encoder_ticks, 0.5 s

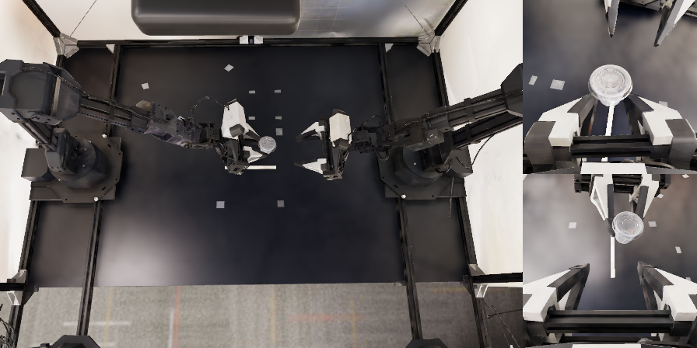R joints 0 -21 69 4 -21 -3, 4 -125 130, 1 89 -45, 100 -1 0, 57. L joints 2 10 35 -1 -12 -11, 22 -35 103, 3 -84 -55, -97 -15 17, 30. Camera -311 -27 975, 29 0 -96, -1 -100 0
2051,1810,2833,2096,1805,2009,57,2073,2165,2446,2041,1910,1922,30

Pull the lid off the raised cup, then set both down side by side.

2053,1815,2833,2096,1806,2005,58,2044,2147,2511,2033,1799,2057,0
